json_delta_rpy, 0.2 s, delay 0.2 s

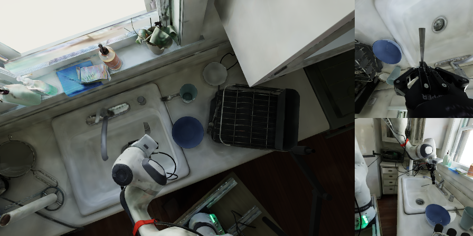R 530 -91 198, 18 -26 -95, 66 75 -8, 9. Camera 438 -192 1151, 9 -8 -99, -64 -77 0

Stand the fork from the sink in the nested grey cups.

{"arm": {"position": {"x": 13.9, "y": -48.7, "z": 18.3}, "rotation": {"roll": -6.1, "pitch": -4.7, "yaw": -5.4}, "grip": 0.00}}
